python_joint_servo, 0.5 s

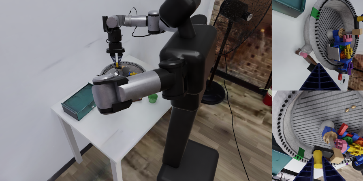R joints -87 -33 59 -37 -96 91 -10, 470 -115 188, -13 22 -97, -85 -53 0, 18. L joints -80 80 -95 -133 45 27 -17, 335 76 182, 37 -54 -76, 3 -81 59, 0. Camera -151 858 1044, 31 -65 -70, -90 -44 1
right.servo_j([-1.519, -0.568, 1.027, -0.639, -1.673, 1.587, -0.174])
right.gripper.move(0.018)
left.servo_j([-1.395, 1.403, -1.650, -2.329, 0.787, 0.474, -0.289])
left.gripper.move(0.000)

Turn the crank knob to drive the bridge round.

right.servo_j([-1.507, -0.595, 1.025, -0.655, -1.678, 1.592, -0.181])
right.gripper.move(0.000)
